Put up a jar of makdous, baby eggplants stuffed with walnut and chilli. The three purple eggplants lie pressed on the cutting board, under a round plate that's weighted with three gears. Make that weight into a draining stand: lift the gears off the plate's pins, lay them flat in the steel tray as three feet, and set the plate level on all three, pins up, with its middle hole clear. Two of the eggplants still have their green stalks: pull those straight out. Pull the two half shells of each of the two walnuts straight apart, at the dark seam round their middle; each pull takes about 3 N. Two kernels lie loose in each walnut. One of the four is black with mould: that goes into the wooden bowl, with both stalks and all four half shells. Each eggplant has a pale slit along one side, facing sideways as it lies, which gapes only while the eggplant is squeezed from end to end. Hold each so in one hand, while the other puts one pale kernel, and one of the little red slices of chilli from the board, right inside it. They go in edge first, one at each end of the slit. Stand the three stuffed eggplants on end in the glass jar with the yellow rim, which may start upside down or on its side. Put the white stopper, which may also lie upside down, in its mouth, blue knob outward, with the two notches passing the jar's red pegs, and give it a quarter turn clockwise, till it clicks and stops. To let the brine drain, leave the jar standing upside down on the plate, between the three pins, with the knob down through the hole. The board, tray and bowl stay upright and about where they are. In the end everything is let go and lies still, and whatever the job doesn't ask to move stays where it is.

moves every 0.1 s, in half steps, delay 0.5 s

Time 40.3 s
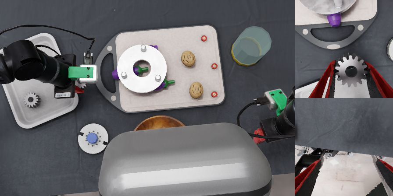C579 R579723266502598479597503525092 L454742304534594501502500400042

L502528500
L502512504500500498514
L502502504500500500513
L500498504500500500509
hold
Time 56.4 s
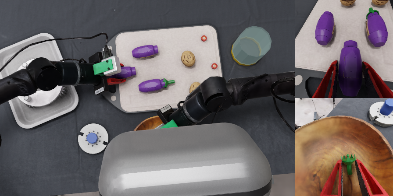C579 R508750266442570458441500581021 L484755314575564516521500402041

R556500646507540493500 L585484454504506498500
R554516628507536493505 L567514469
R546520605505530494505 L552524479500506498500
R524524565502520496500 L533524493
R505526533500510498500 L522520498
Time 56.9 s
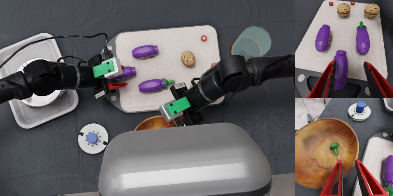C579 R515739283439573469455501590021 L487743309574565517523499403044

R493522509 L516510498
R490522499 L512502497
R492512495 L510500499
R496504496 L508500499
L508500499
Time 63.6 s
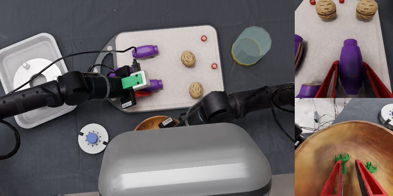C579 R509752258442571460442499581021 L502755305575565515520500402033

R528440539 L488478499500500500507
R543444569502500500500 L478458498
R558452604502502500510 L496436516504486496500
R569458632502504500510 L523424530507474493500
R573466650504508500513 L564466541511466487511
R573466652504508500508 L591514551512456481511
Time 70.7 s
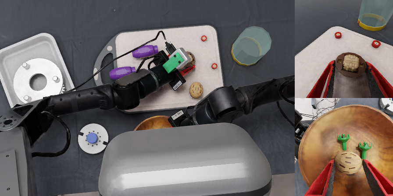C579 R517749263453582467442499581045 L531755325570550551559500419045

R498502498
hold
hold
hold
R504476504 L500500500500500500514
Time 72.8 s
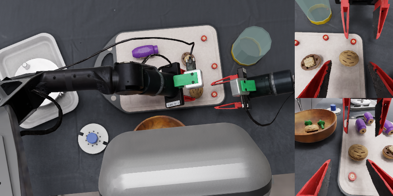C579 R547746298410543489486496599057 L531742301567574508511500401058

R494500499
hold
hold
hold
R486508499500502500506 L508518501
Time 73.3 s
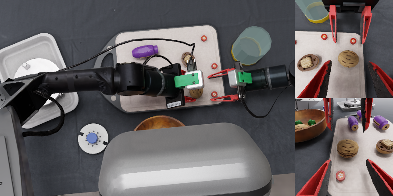C579 R545751302408539490489499599057 L532743301567574507511499401058

R472516495500502500506 L514536503
R465516490 L518540500498500500505
R465514490 L520534498498502500505
R470512495 L514516499500502500466
R472512497 L508504499500500498464
R482506498500498500464 L502500498500500498477
R490502497500498500464 L500500498500500500482
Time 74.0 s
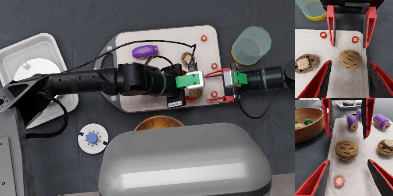C579 R542753302408539492491499600062 L533748302566575507511500401059

R498500500500500500477 L500500500500498500482
R500500500500500500484 L500498500500498500482
R500500500500500500484 L500490502
R500500500500500500484 L498480502
L498472502
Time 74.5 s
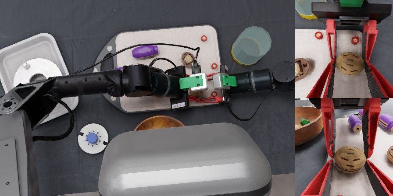C579 R536755301408539491490499599047 L535751302566575506510500401045

L500468502
L502466504
L500472502
L498484502
L496492502
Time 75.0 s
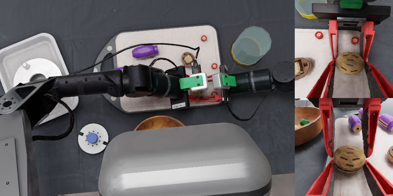C579 R536755301408539491490500599043 L535750301566575507511499401045

L496498502
L496498502
L496498502
L496500502
L496500502
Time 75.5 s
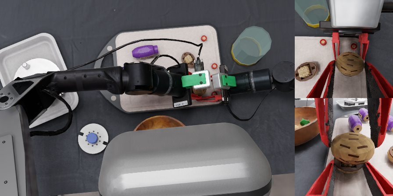C579 R536755301408539491490499599042 L536744302567574507510500401045

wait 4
L479486492500502500490
L457472484500504500490
L447480444500518500490
L451494407500532500490
L456504373498540498490
L459508365496542498490
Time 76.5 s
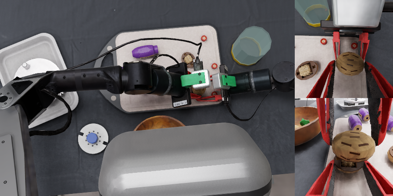C579 R536755301408539491490499599042 L535743301567574507510500401045

L457508367496540496490
L460506373497538494490
L472522397496528496490
L486538422496520498490
L503546454496510498490
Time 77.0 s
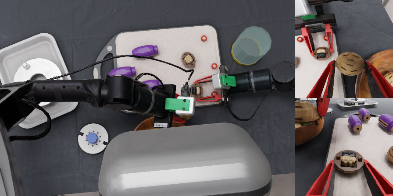C579 R536755301408539491490499599042 L525740281567574491485501401045

L510550479
L511532495500500500514
L509510495500500500514
L508502499500500498511
L506502499
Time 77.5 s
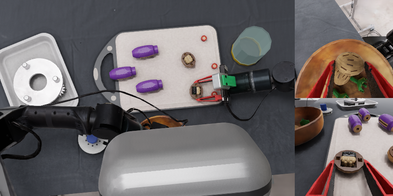C579 R536755301408539491490499599042 L519744256564571472460500409045

L504502498
L504502498
L504500498
hold
hold
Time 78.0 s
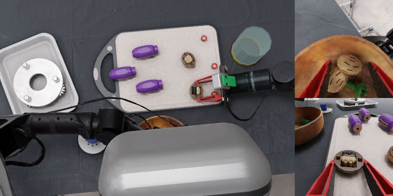C579 R536755301408539491490499599042 L519749255564571471460499409058

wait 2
R500500500500500500517 L491474505
R498500500500500500517 L483448508
R510476501500500500512 L475440534491478513500
R522454502 L468448557481456528500
R519416512505496492500 L468462575474434542509
R511388527508494485500 L471472586467420549509
R494392556519482468492 L477478590467416547511
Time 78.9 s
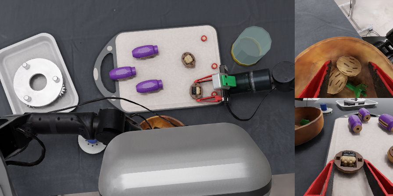C579 R536755301408539491490499599045 L519749254564571471459499409058

R486416575525472450492 L481482593469414545507
R471456594530466441486 L479492592474408544510
R454488594528460440490 L481496591478406540507
R450506581523464448489 L481506589482404536509
R447510565519468456493 L481512589486402535506
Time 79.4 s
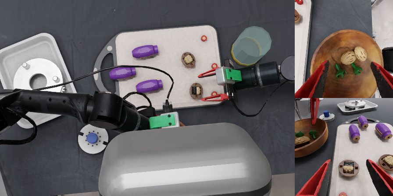C579 R538742302413547487487503599056 L512737269553583483518469406068

R458518538511480473495 L482516581489406533509
R466522519505488488500 L486514577493412531506
R484522502503494494500 L493520552496444522500
R496522500 L499526528499474510500
R498514496 L499526510498488504500
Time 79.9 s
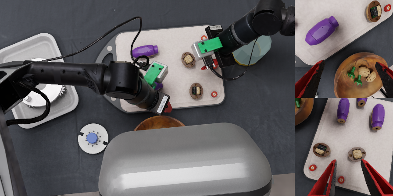C579 R536740321452586481462499593038 L506738291528596497591473468083

R498508498 L498526502
L498512500
L498504500
hold
hold
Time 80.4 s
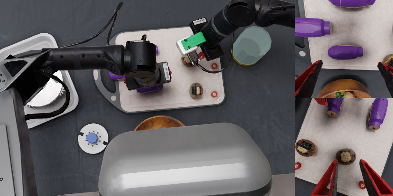C579 R532744325462591482456499590035 L503743304509600502597490521089

R502514496500490500500 L498516500499502508500
R509528495500482500500 L498532500498504516500
R507532495498486500500 L505540494497504514500
R501526492496492500500 L509536493497502508500
R499520494 L502532496
R496520496 L498528498
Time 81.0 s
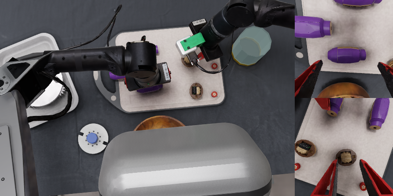C579 R532745325462591482455499589035 L503746305508600501597492522089

R498512496498500500479 L498518498500500500460
R498506496500500500479 L500506500500500500460
R499504494500500500487 L500500502500500500460
R499504494 L494506495498498502460
R498502496 L494506497498498502460
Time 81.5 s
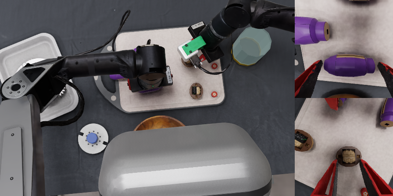C579 R533751325464591479447499585035 L503754304500600500598500520089

L496506498498498500460
L496506498
L494506497
L494504497
L494504497
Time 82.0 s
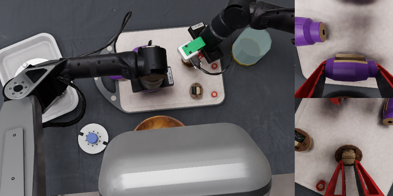C579 R533752325464591479447499585014 L504754305500600501598500519067

L496504498
L496504500
L496504500
L496504500
L494504499
R500500500500500500520 L494478499
R500500500500500500520 L496450500498500500490
R500472500500500500512 L499436508505526474490
R500444500 L510432525515552449490
R503432506 L493444529522560436490
R509432515 L487454531529560429490
R511472513 L487458527537556427490
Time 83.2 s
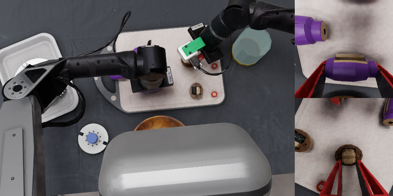C579 R533752325464591479447499585027 L503754303500600499598500521067

R509506511 L487462525543552428490
R507522507 L492466517545544436490
R508524505 L492470523542530442490
R506514505 L500468518539524450490
R504506504 L502472518535518455490
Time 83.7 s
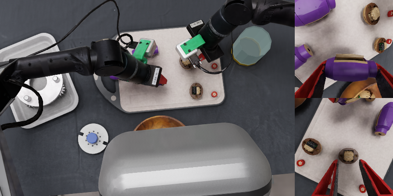C579 R531742323464591478447500585033 L506743307549587502583454468067

R503502506 L507470515536516457490
R503500506 L508470517536512457490
R503500506 L509474513532508463490
R503500506 L511476509525506468490
R502500504 L518476502514506481490
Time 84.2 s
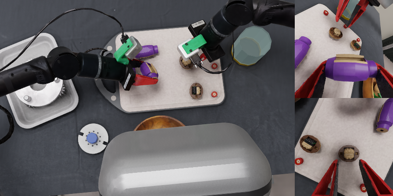C579 R533745324464591478447500585033 L504737310588548502532444424067

L520478502503504492490
L518478502
L518476502502506498490
L518476502502506498490
L518476502504504496490
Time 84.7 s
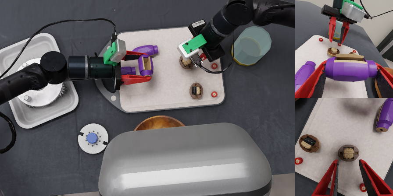C579 R533745324464591478447500585033 L502734313598518506513462408067

L514480503
L506490501
L504494500
L504496500
hold
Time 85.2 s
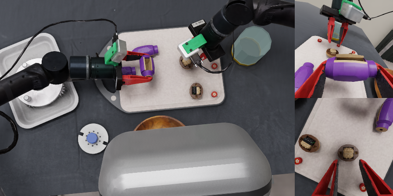C579 R533745324464591478447500585033 L503734313598517505511461408067

hold
hold
hold
R496514498
R490526495
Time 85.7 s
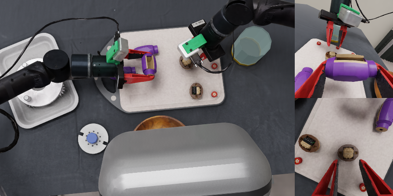C579 R533745324464591478447500585033 L505732313599516504510462408067

R491530491
R489528489
R493524491
R495522493
R497516494498498502480
R497508494498498502480
R498504496498500500488
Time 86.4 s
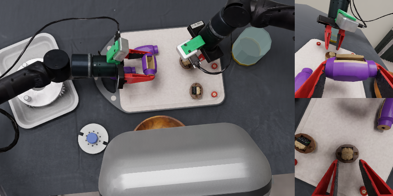C579 R532748325464591479448499585033 L505732313599516504510462408067

R496502496
R497502494
R497502494
R498502496
R498502496
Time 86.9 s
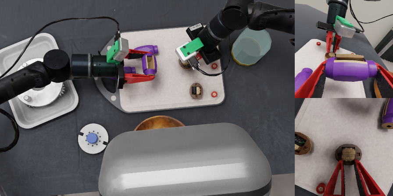C579 R532752324464591479447499585015 L505732313599516504510462408067

R498502496
R498502496
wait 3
R498502498500500500520
R500502498500500500520
R500472498500500500512
R502442502
R505428511
R510428523
R512466521
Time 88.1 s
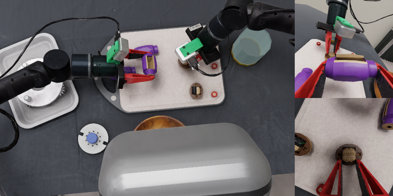C579 R531752324464591478447499585027 L505732313599516504510462408067

R510500517
R509514513
R507518511
R507508511
R507500511
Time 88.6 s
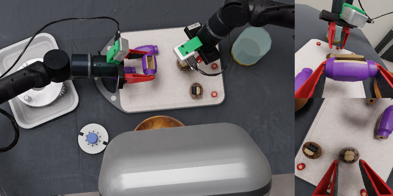C579 R530743322464590476447501585033 L505732313599516504510462408067

R505494513
R505494513
R505494513
R503494510
R503496508
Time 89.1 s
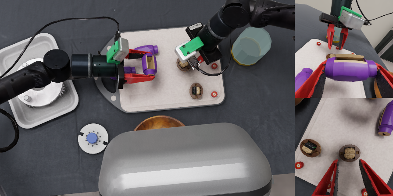C579 R531745322464590476447501585033 L505732313599516504510462408067

R501496506
R500496504
hold
hold
hold
hold
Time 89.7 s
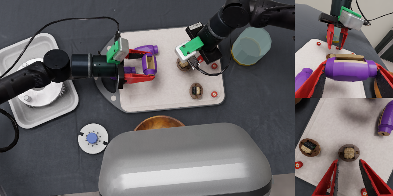C579 R531745323464590477447500585033 L505732313599516504510462408067

R494512495500496500500
R489524493500492500500
R491530493498494500500
R489530487
R495526489
R497526492
R497518494498498500480
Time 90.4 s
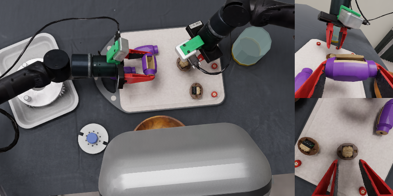C579 R531746324464591478446499584033 L505732313599516504510462408067

R497510494498498500480
R497506494500498500488
R499506494
R499506494
R499504494
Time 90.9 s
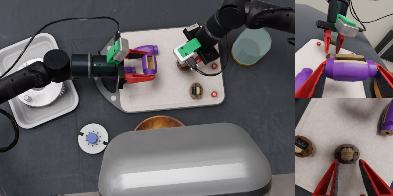C579 R530750323465591477444499583029 L505732313599516504510462408067

R498502496
hold
hold
R500496498498500500520
R500490498500500500520
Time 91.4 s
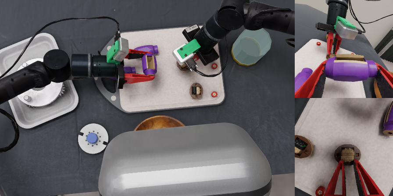C579 R530751323465591477444499583014 L505732313599516504510462408067

R500492500500500500512
R502494502
R500496500
R497496494
R495500493
R496502496500498500500
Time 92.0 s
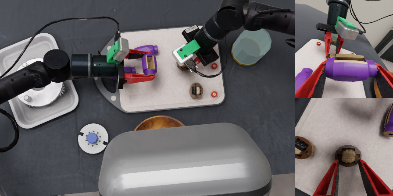C579 R530751323465591477444499583032 L505732313599516504510462408067

hold
hold
hold
hold
R502500502
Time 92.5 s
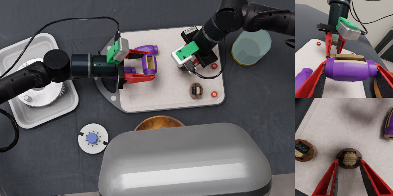C579 R529751322465591476444500583033 L505732313599516504510462408067

R504500502
hold
R504498502
R504500502500500500480
R502500502500500500480
R502500502500500500488
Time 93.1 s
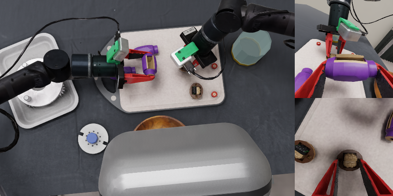C579 R528751321465591476443500582033 L505732313599516504510462408067

R502498504500502500494
R502500502500502500494
R502500502500500500494
R502490502500500500504
R502478502
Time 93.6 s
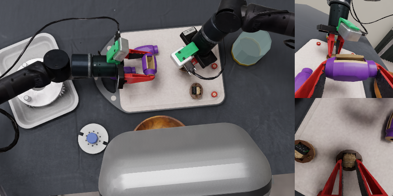C579 R528751321465591476442499582020 L505732313599516504510462408067

R496458500498502500500
R494442501498506500500
R463420504485526507500
R437404504471544513500
R419396506464550517500
R413394507460550516500
R419406504463542512500
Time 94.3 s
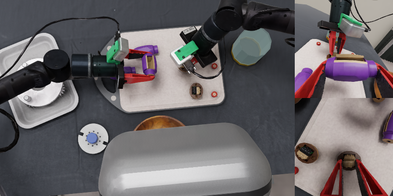C579 R528747320464590475444501583020 L505732313599516504510462408067

R429418503467534511500
R452464493479518506500
R473504489494506503500
R485520486
R493524485
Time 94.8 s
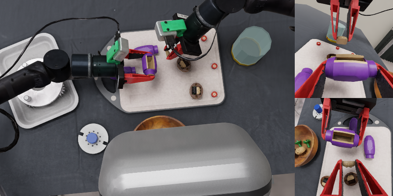C579 R513725320444576467479526594020 L505732313599516504510462408067

R497516490
R497506492
R497502494
R496500496
R496500496
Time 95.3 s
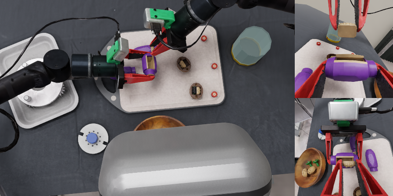C579 R504720320437570466490537592020 L505732313599516504510462408067

R496502496
R496502496
R498500498
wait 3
R496508496
R493516489
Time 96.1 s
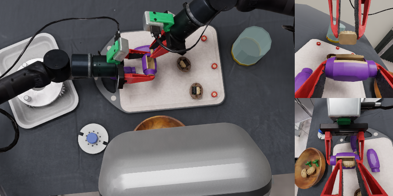C579 R504721319437569465490537592020 L505732313599516504510462408067

R493522487
R495522485
R497518490
R497518492
R499512494
R500506498
R500500500500500500514
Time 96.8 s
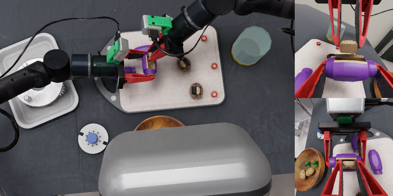C579 R503724317437569465490537592020 L505732313599516504510462408067

R500500500500500500508
hold
hold
hold
hold
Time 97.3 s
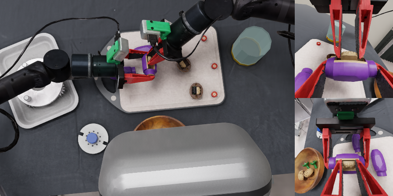C579 R503726315437569465490537592021 L505732313599516504510462408067

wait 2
R514482503502500498500
R529464507506500499500
R573480491519500496500
R615502479529502493500
R636530465529502491500
R642550464527504491500
